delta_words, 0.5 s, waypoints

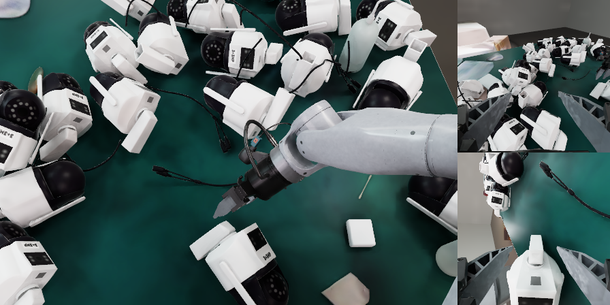R -3 715 222, -67 65 -35, 48 74 47, 75. L -454 504 120, 23 55 80, 96 3 -29, 83. Camera 816, 0 90 44, 100 0 0

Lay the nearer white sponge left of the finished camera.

R right 164 down 31 away 60 tipaway 28 ccw 10 tipright 12 open 1
